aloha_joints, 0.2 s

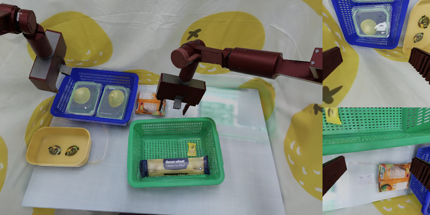R joints 23 99 -38 -63 -33 -64 50, 508 -39 146, -15 20 -97, 2 98 20, 91. L joints 121 -97 -80 -88 2 -48 -84, 523 366 298, 22 23 -95, -97 7 -21, 92. Camera 64 -19 890, 52 3 -86, 6 -100 0
[2.116, -1.686, -1.390, -1.536, 0.029, -0.833, -1.470, 1.00, 0.405, 1.730, -0.659, -1.104, -0.576, -1.114, 0.880, 0.99]

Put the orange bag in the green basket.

[2.116, -1.686, -1.390, -1.536, 0.029, -0.833, -1.470, 1.00, 0.360, 1.767, -0.706, -0.910, -0.427, -1.057, 0.700, 1.00]
